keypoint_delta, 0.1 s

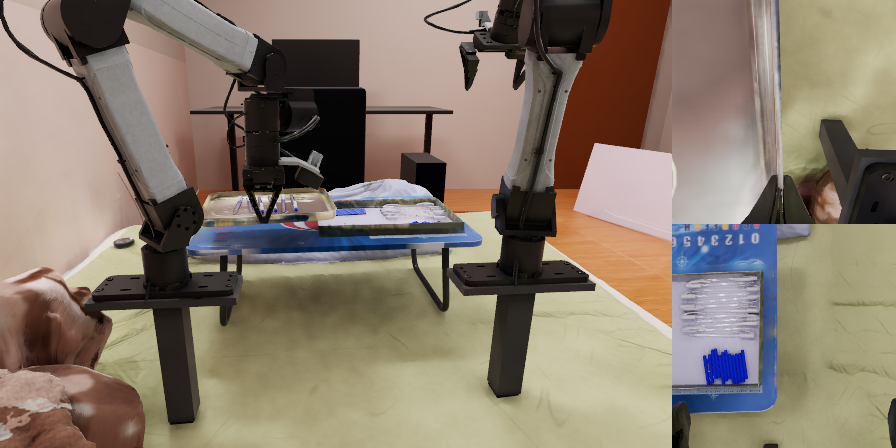R 315 -11 925, -3 89 45, 100 0 8, 98. L -124 210 726, -2 100 -2, 16 -2 -99, 2. Camera 295, 0 30 95, 100 0 0

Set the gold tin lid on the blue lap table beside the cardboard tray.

R500500500495500500504500500 L485502523502501505506501497
